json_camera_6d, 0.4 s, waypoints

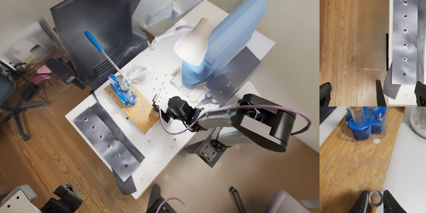R -19 4 739, -73 -19 66, 47 -83 29, 15. L -277 254 390, -36 -3 93, 68 -70 24, 90. Camera 762, 0 -31 -95
{"right": {"position": [-0.019, 0.004, 0.739], "rotation": [-0.496, -0.521, -0.695, 0.474, -0.833, 0.286], "gripper": 0.015}, "left": {"position": [-0.277, 0.254, 0.390], "rotation": [-0.642, -0.717, -0.273, 0.675, -0.697, 0.242], "gripper": 0.090}}

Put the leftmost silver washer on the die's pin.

{"right": {"position": [-0.074, -0.010, 0.708], "rotation": [-0.320, -0.439, -0.839, 0.424, -0.859, 0.288], "gripper": 0.013}, "left": {"position": [-0.277, 0.254, 0.390], "rotation": [-0.642, -0.716, -0.272, 0.675, -0.697, 0.241], "gripper": 0.090}}
